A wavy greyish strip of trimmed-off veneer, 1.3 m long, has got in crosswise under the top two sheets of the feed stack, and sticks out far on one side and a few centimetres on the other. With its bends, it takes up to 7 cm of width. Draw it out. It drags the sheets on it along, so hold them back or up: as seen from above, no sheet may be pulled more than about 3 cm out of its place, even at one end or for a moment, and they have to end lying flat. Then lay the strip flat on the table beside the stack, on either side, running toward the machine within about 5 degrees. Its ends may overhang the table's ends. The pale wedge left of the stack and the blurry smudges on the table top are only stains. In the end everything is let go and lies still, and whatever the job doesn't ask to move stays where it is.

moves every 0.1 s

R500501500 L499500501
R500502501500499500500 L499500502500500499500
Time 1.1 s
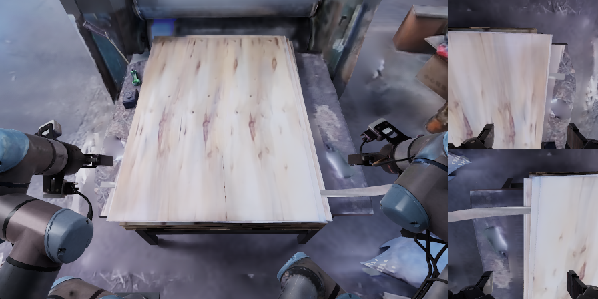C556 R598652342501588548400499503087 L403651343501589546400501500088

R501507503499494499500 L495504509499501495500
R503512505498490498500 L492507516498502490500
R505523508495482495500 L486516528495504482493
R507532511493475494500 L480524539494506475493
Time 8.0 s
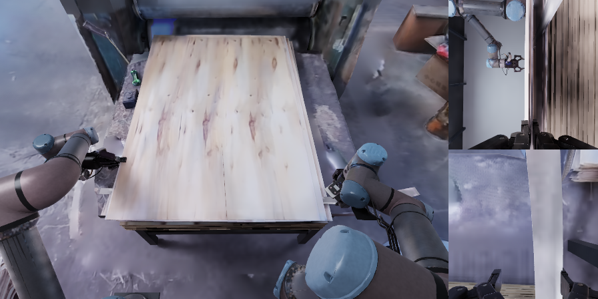C556 R608732346500600500499500400070 L389726391600500501500600500007

R510502416
R512502411
R513502409
R514503409
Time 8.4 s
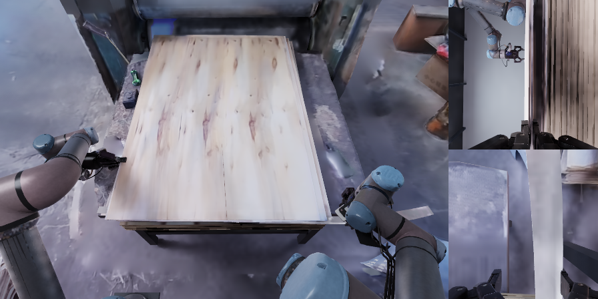C556 R612732326500600500499500400070 L389726391600500501500600500007

R514503410
R515503420
R515503430
R515497448
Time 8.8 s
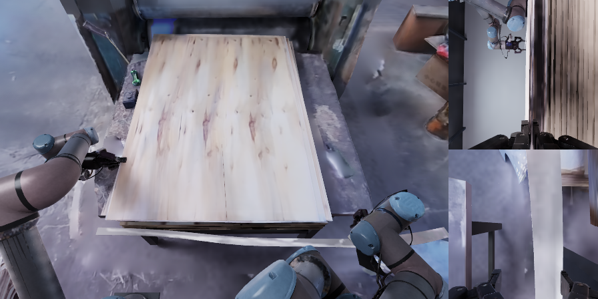C556 R617732306500600500499500400070 L389726391600500501500600500007

R516491464
R516479478
R517470488
R518460494 L500503500
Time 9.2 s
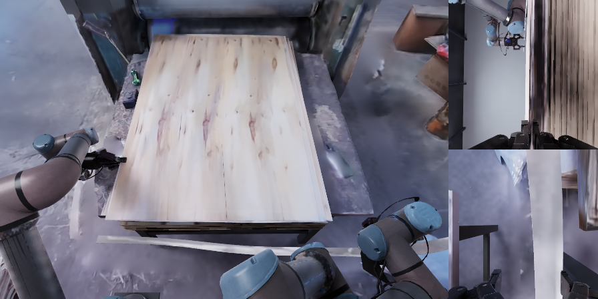C556 R621727299500600500499500400070 L389726391600500501500600500007

R517455497 L500506500
R516452498500501500490 L500508500500500500516
R514451499500502500490 L500510501500500500516
R511457500500505500490 L500509501500500500538
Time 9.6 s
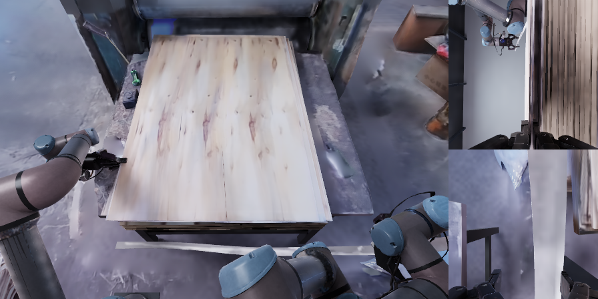C556 R625716299500600500498500400070 L389728391600500501500600499010

R508463501500509500490 L500507501500500500538
R505475506500514500490 L500504500500500500531
R503484511500519501490 L500502500501500500522
R502492522500525501490 L497501500501500500511
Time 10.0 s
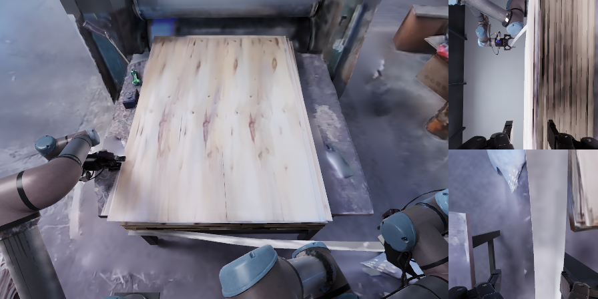C556 R626709300500600500488500401070 L389729391600500501500600499044

R501496531500530501490 L493501500
R501499543500535500490 L479501501
R501500553500538500460 L466500501
R501500561500540500460 L453500501
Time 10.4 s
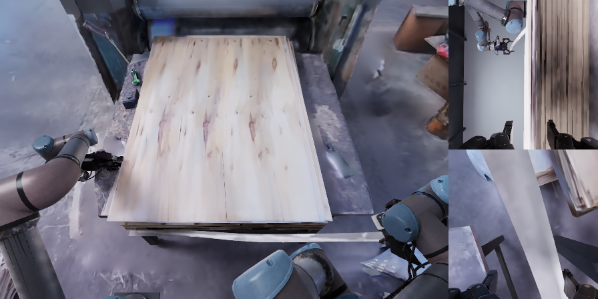C556 R627708309500600500462500408081 L385729392600500501500600500044

R501500567500541500460 L445499501
R501500571500541500460 L442491500
R501500574501542500460 L441484500
R500500500500500500460 L500500500
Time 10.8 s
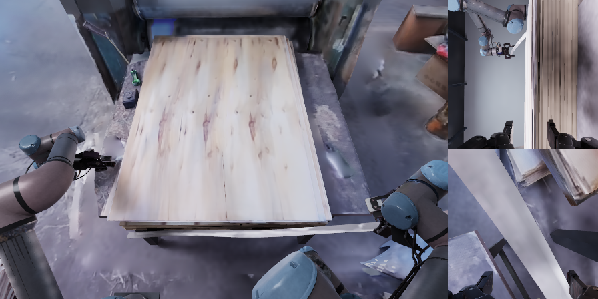C556 R627709315500600497450497413088 L373728392600500501500600500044

R500500500500500500460 L500500500
R499500496 L510504500
R498501496 L507501500
R498501496 L502499500
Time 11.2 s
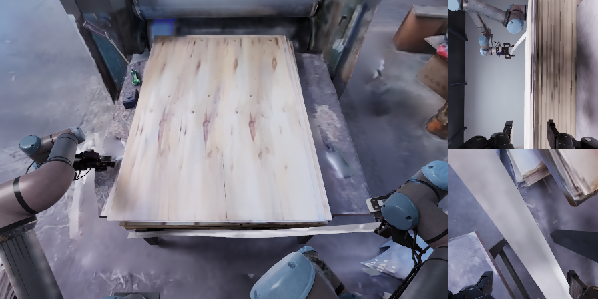C556 R627708315500600497450497413088 L374729392600500501500600500044

R498502496
R498502497 L500498500
R498502498 L500498500
R498502499 L500498500
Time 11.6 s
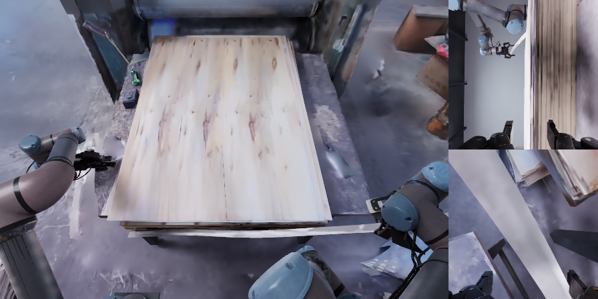C556 R626709314500600497450497413088 L374729392600500501500600500044

hold
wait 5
L500498500
L500495500
L500482500
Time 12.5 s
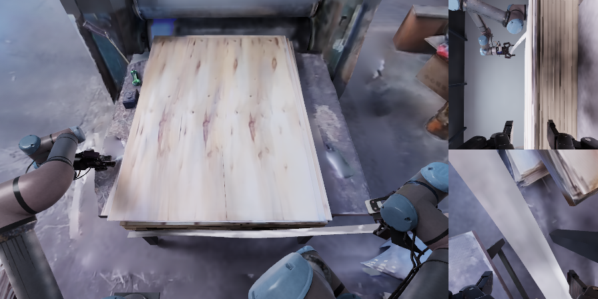C556 R626709314500600497450497413088 L374728392600500501500600500044

L500470500
L500454500500500504500
L500443500500500507500
L502435499500500513500
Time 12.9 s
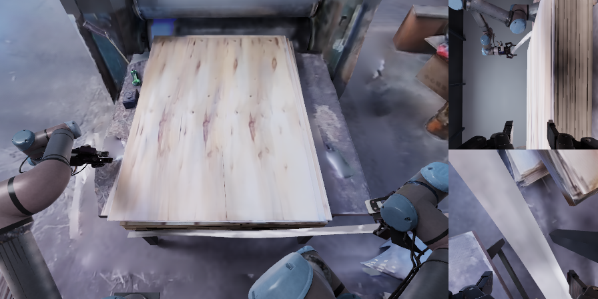C556 R626709314500600497450497413088 L374718392600503501497600500044

L504431497500500518500
L509431493500500525500
L515431489500500530500
L525442482501500533509
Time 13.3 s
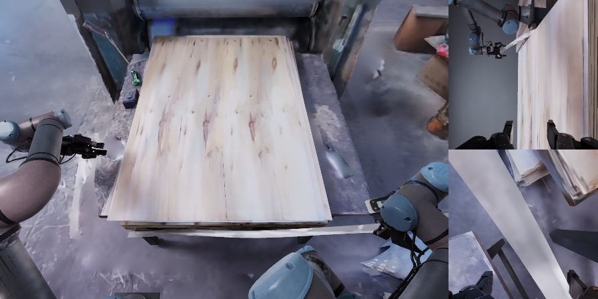C556 R626709314500600497450497413088 L376702391598521500479598500044

L534452476501500536509
L548468467501500537518
L558481461501499537518
L572491454501499538520
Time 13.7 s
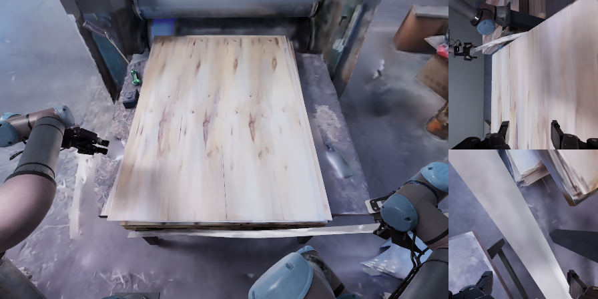C556 R626709314500600497450497413088 L387693384587550499450587500056

L582497448500498538517
L592500444499496538520
L599502441497493537517
L604502440493487534520
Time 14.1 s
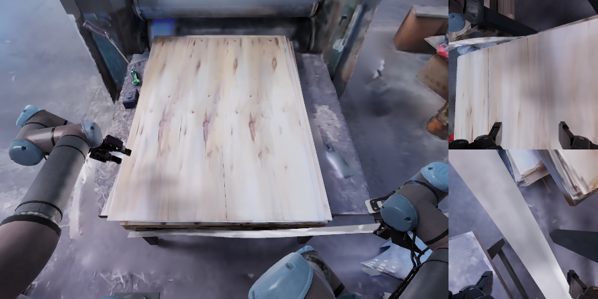C556 R626709314500600497450497413088 L409692371567574499426567497073

L607502439490482532518
L609502438486475526512
L611502438483470521508
L612502437481465515500
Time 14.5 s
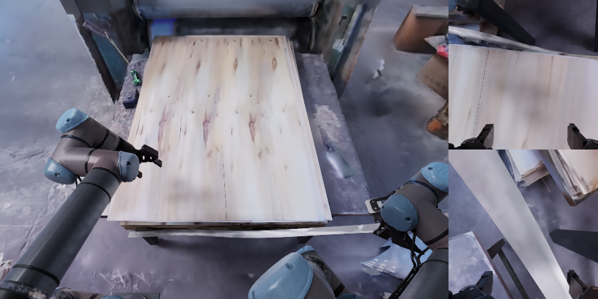C556 R626709314500600497450497413088 L436692356548588499415546476088

L613501437480461510500
L614501437480459506500
L616501436480457503500
L618501435479456502500
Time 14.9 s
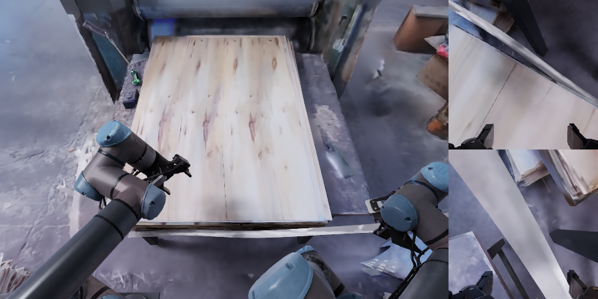C556 R626709314500600497450497413088 L462692343542591499424535444088

L620501434479454501500
L622501436479454500500
L625500437478453500500
L625501442478453500500
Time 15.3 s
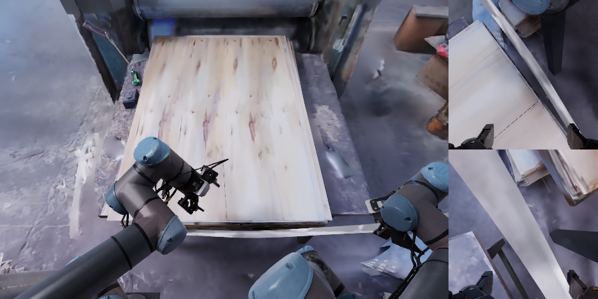C556 R626709314500600497450497413088 L485692332542591500445525420088

L625503446478453500500
L620510455480457500500
L614515463482461500500
L600524472486469500500
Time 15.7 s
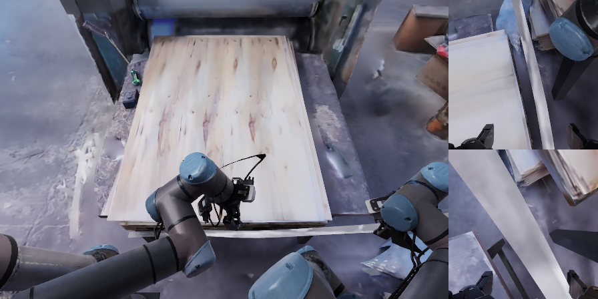C556 R626709314500600497450497413088 L517694320542591499481508402088

L588531480489476500500
L572536487492483500500
L559540493495489500500
L544541496497494500500
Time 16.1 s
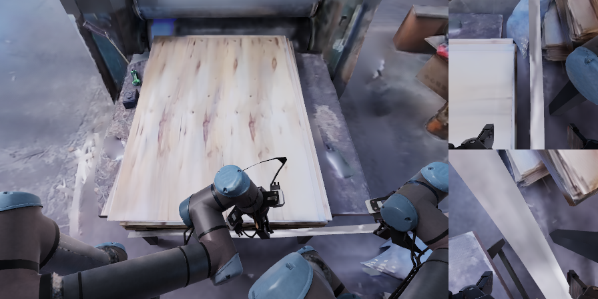C556 R626709314500600497450497413088 L535702316542591499497501400088

L533542498499497500500
L522539499
L514536500
L507528500
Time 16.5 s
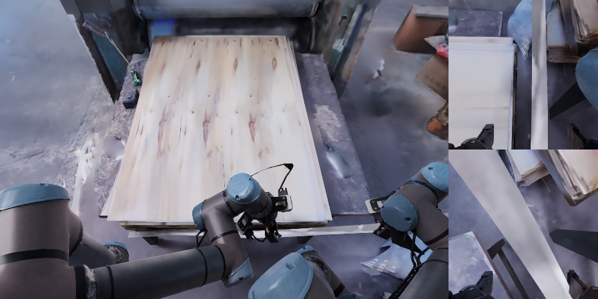C556 R626709314500600497450497413088 L542711316543590500499500400088

L504520500
L502513500
L501508500
L500505500
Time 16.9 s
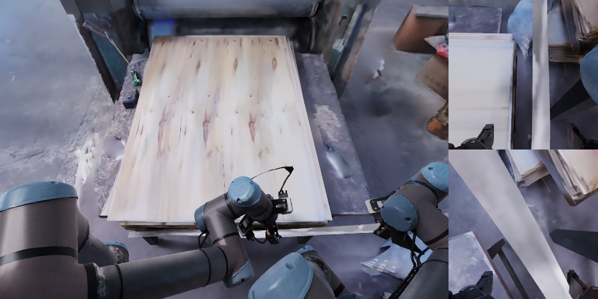C556 R626709314500600497450497413088 L543715316543590500499500400088

L500503500
L500503500
L500502501
hold
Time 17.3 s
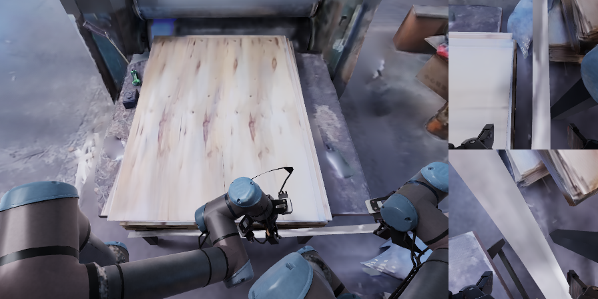C556 R626709314500600497450497413088 L543715316542591500499500400088

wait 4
L501501500
L502503499
L505510498
L508517497
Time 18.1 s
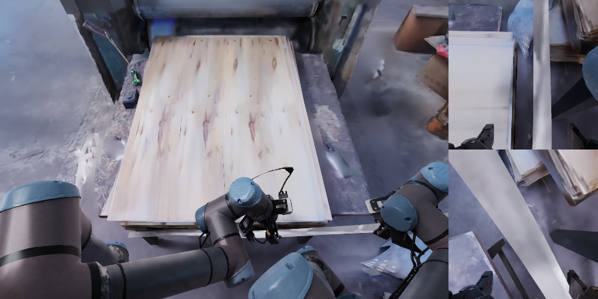C556 R626709314500600497450497413088 L543716316542591500499500400088

L511524497
L513529497
L513528497
L512527498
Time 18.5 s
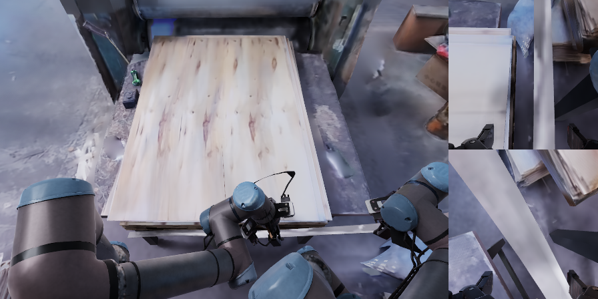C556 R626709314500600497450497413088 L546722316542591500499500400088

L509520498500500501460
L506514498500500501460
L503508499500500501460
L502504499
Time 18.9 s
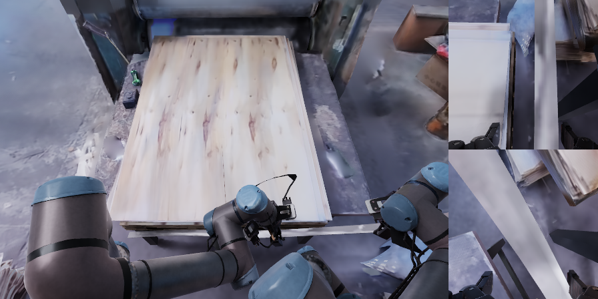C556 R626709314500600497450497413088 L547726316542591500499500400068

L502502499500500500460
L501501499500500500460
L501500499500500500460
L501500499500500500460
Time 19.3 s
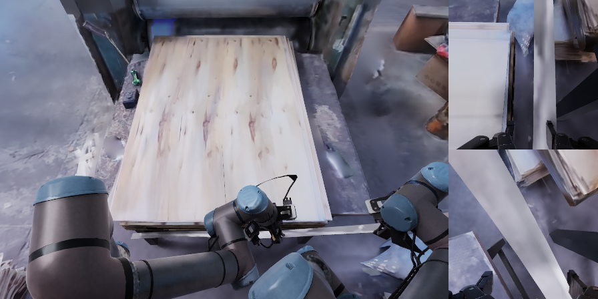C556 R626709314500600497450497413088 L548727315541591499499500400037

L500500500500500500461
L500499502500500500467
L500499502500500500468
L500499502500500500468
L500499503
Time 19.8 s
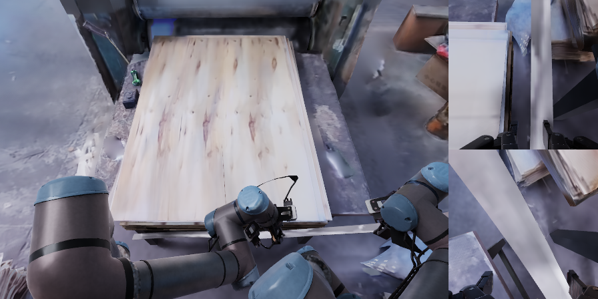C556 R626709314500600497450497413088 L548727314541591499499500400032

L499499503
L499499503
L499498503500499499540
L499497503500499499540
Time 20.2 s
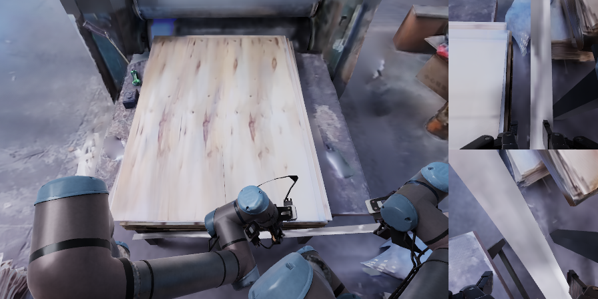C556 R626709314500600497450497413088 L548727314541591499498499400032

L499497503501499499540
L499497503501499499540
L498498502500500500540
L498499500500500500535
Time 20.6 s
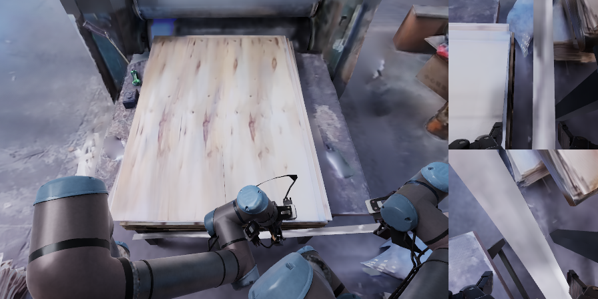C556 R626709314500600497450497413088 L548727315542591500499500400070

L501498500500500500519
L503498500500500500516
L511496500500500500513
L518494500
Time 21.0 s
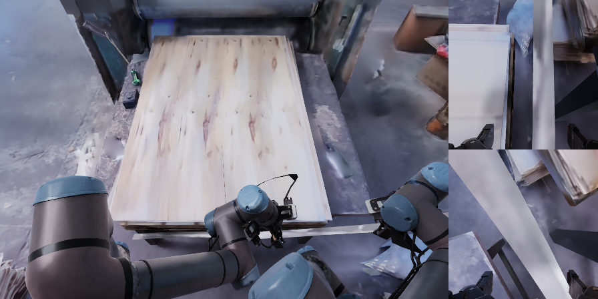C556 R626709314500600497450497413088 L549726315542591500499500400088

L524493500
L527493500
L524493500
L520495500
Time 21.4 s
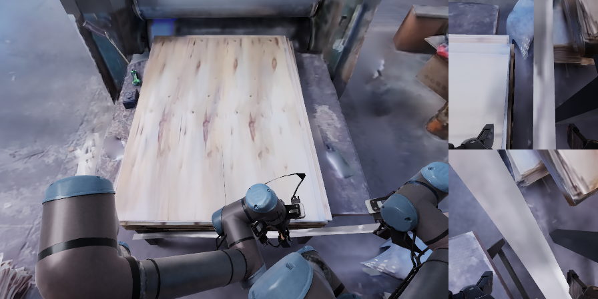C556 R626709314500600497450497413088 L554724315542591499499500400088

L514497500
L509498500
L505499500
L502500500
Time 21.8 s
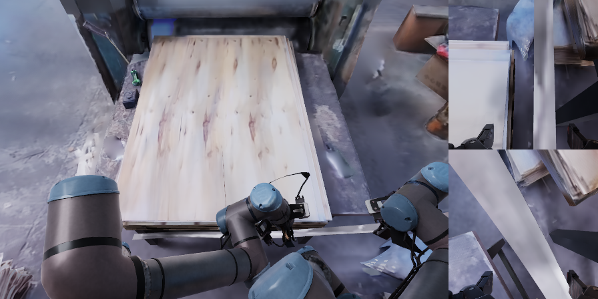C556 R626709314500600497450497413088 L557723315542591499499500400088

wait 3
L501502500
L502503500
L503506500
L505509500
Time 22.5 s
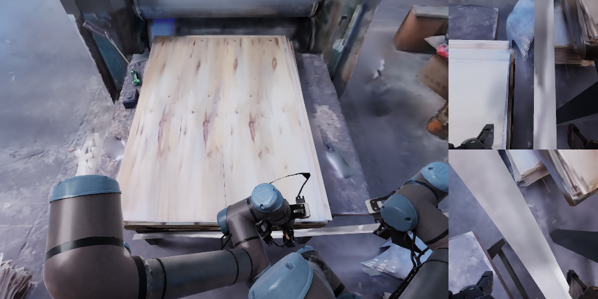C556 R626709314500600497450497413087 L557724315542591499499500400088

L505509500
L504509500
L503506500
L502504500
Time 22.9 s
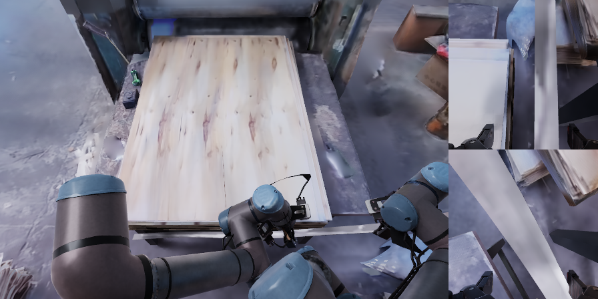C556 R626709314500600497450497413087 L558726315542591499499500400088

L501502500
hold
L500500500500500500460
L500500500500500500460
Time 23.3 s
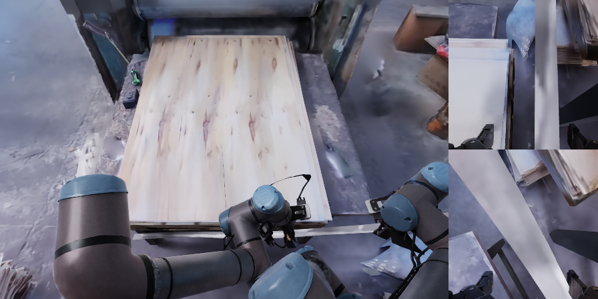C556 R626709314500600497450497413087 L559727315542591499499500400088

L500500500500500500460
hold
L500500500500500500460
L500499500500500500460
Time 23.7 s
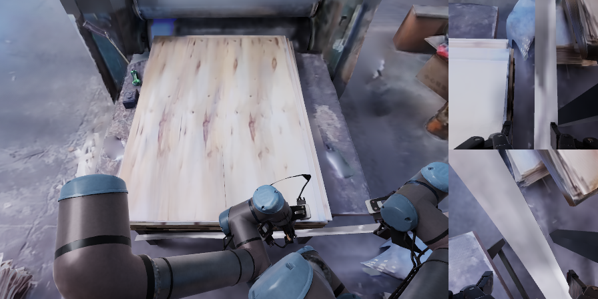C556 R626709314500600497450497413087 L559727315542591500499500400048

L500500500500500500460
L500500500500500500460
L499499501500500500460
L499499503501499500466
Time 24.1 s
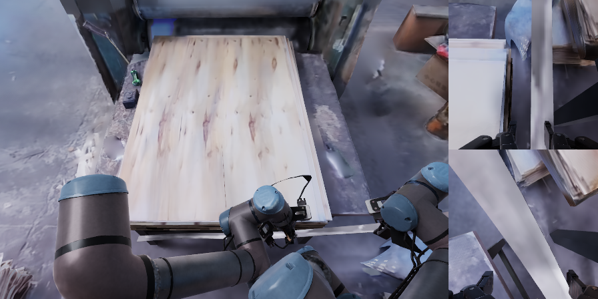C556 R626709314500600497450497413087 L559727314542591499499499400035

L499499503501499500466
L499499503501499500466
L499499503
L499499503
L499499503
L499499503
L499499503
L499499503
L499499503
L499499503
L499499504
L499499504
L499499504
L499499504
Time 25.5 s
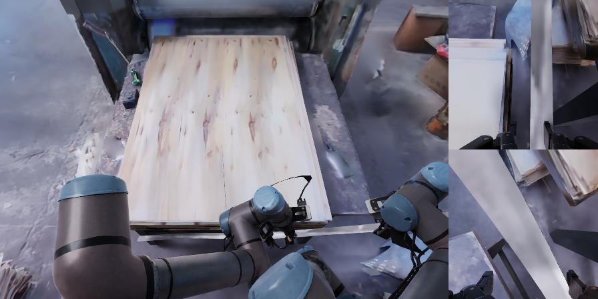C556 R626709314500600497450497413087 L559727314542591499499499400033

L499498504500500500540
L498497504500500500540
L498497504500500500540
L498497504500500500540
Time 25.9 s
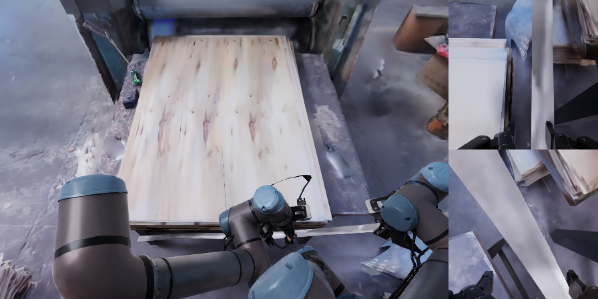C556 R626709314500600497450497413087 L559727315541591499499499400038

L499497502500500499540
L500497500500500499533
L503496500498500498517
L505496500496501496515
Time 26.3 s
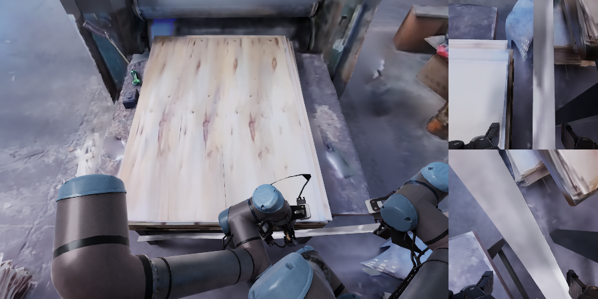C556 R626709314500600497450497413087 L559726315542591499499499400080

L515497499493502495512
L525497499490503493500
L535498499489504492500
L541499499488504491500
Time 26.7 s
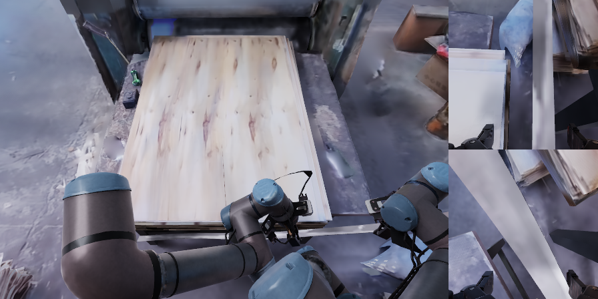C556 R626709314500600497450497413087 L564725315547588491496492400088

L543500499490503493500
L544501499492502494500
L536502500494501496500
L528503500496501498500
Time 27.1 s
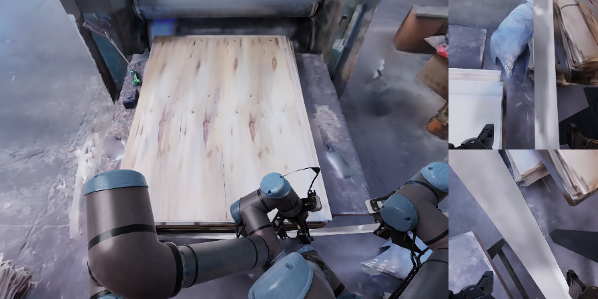C556 R626709314500600497450497413087 L574724315552584484493485401088

L518503500
L511503500
L505503500
L502502500
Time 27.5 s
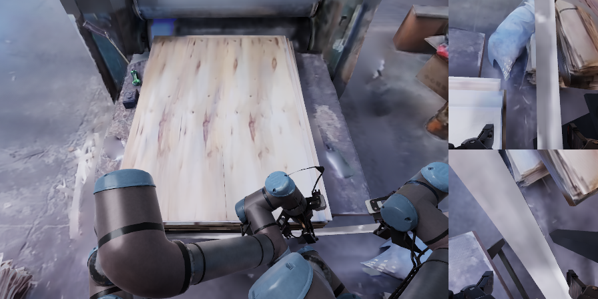C556 R626709314500600497450497413087 L577725315552583482493484402088

L501502500
hold
hold
hold
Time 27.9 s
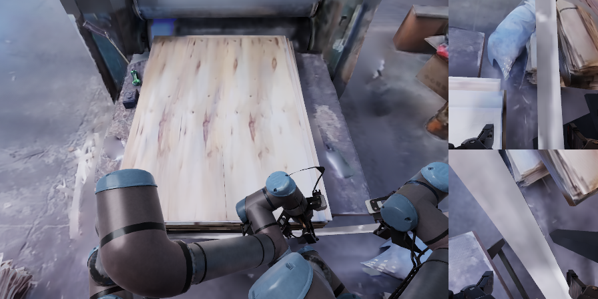C556 R626709314500600497450497413087 L577725315552584482493483402088

hold
hold
L498500500501500500460
L498500500500500500460
L498499500500500500460
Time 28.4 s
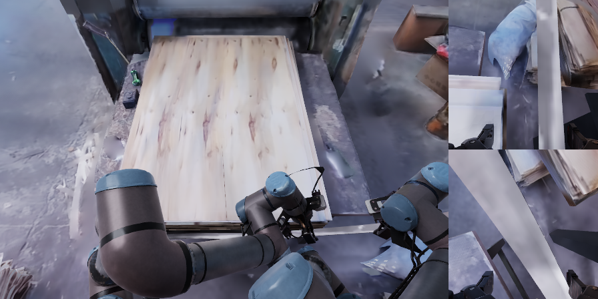C556 R626709314500600497450497413087 L577726315552584482493484402082

L499498499
L500498499500500500460
L500499498500500500460
L500499498500500500460
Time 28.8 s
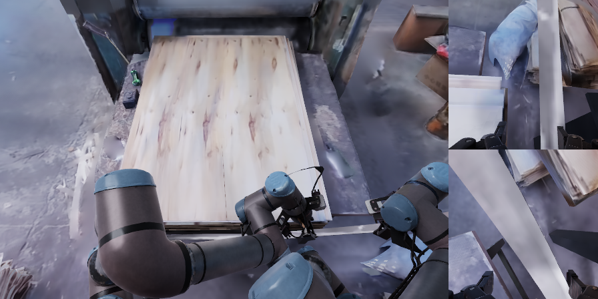C556 R626709314500600497450497413087 L577725315552584483493484402060

L500499498500500500460
hold
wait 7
R501499500501497500514
R501499500501493500500
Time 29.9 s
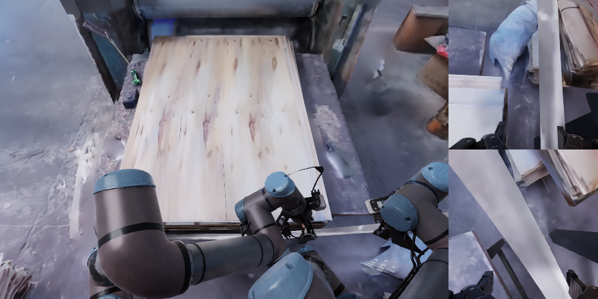C556 R626709314500600497451497413087 L577725315552584483494484401060

R501499500502482500500
R501500500502472500500
R501495500502464500500
R500490500502459501500
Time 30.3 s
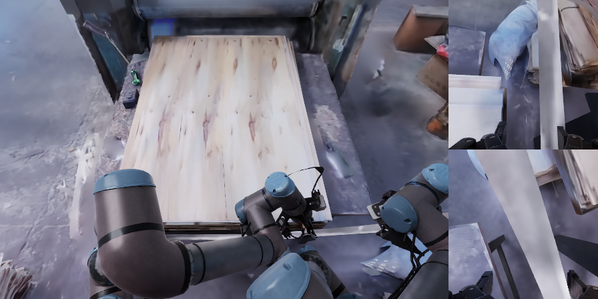C556 R626708314500600498469498405088 L577725315552584483493484401060

R500479500502464500500
R500468500502470501500
R500460500502480500500 L500500500
R500455500501488500500 L499499500
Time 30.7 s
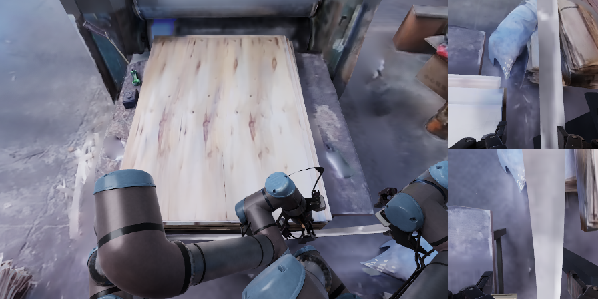C556 R626702314500600500495500400088 L577725315552584483493484402060

R500457500501493500500 L492497501500498499490
R500460500500497500500 L486494501500496500490
R500470500 L477489501500494500490
R500479500 L471484502500493500490
